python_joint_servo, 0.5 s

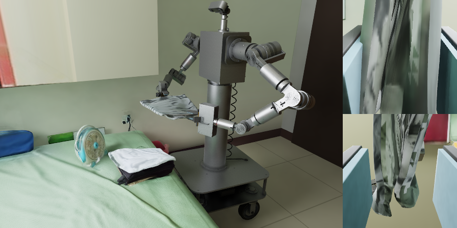R joints 121 -64 16 75 -11 39 -44, 342 -78 467, 14 99 2, 0 2 -100, 31. L joints -75 -27 145 -108 -21 -42 -89, 339 293 472, 50 -87 0, -4 -2 100, 27. Camera 855 1408 923, -33 -88 -34, -94 35 0
right.servo_j([2.104, -1.125, 0.275, 1.301, -0.192, 0.675, -0.775])
right.gripper.move(0.031)
left.servo_j([-1.308, -0.473, 2.530, -1.888, -0.358, -0.739, -1.554])
left.gripper.move(0.027)

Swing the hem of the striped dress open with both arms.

right.servo_j([2.072, -1.153, 0.282, 1.332, -0.203, 0.632, -0.797])
right.gripper.move(0.030)
left.gripper.move(0.000)
